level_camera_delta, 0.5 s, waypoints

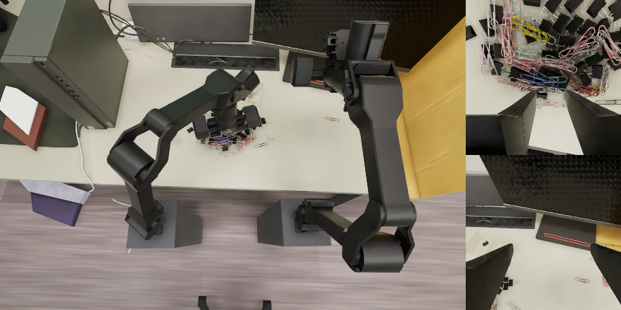R 227 504 401, 0 66 75, 100 0 1, 86. L -13 708 313, 0 100 -1, 97 0 25, 32. Camera 772, 1 95 32, 100 -1 0

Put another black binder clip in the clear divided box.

R500500500500500500500 L497519459497511502501
